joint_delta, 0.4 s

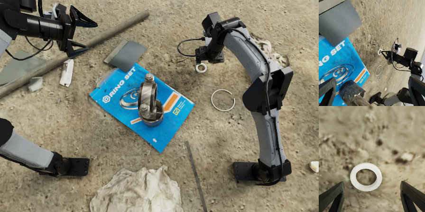R joints 22 150 142 -75 1 17, 493 -208 46, 12 3 -99, 8 -100 -2, 77. L joints -5 107 108 -59 39 -46, 439 255 274, 36 -66 -66, 33 -57 75, 98. Camera 54 -4 717, 30 2 -95, 2 -100 -2

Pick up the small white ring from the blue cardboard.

R510525518497510505499 L492507514508520488500
